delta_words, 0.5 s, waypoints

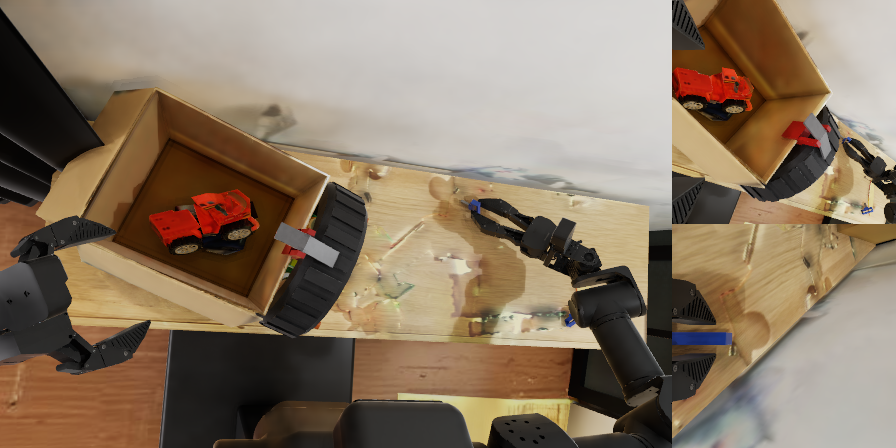R 641 985 115, -62 62 48, 61 0 79, 28. L -73 625 -22, 60 77 23, 36 0 -93, 108. Camera 1019, 28 96 7, 96 -28 0

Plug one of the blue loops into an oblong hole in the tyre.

R up 29 tipaway 0 close 28 L right 0 tipaway 0 close 1
